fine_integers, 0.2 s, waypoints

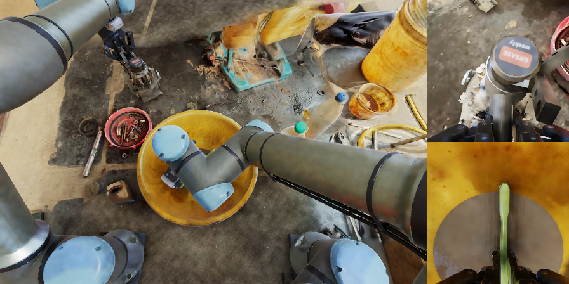R 275 69 38, 12 -10 -99, 63 77 0, 10. L 665 333 119, -21 -29 -93, -82 57 1, 21. Camera 68 14 747, 39 0 -92, 1 -100 0
27468,6940,3815,10054,28174,-742,1013,66456,33312,11942,13029,-24833,2260,2149

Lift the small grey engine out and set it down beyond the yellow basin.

27463,6934,3873,10042,28184,-725,3203,66513,33281,12037,13090,-24919,2145,4184
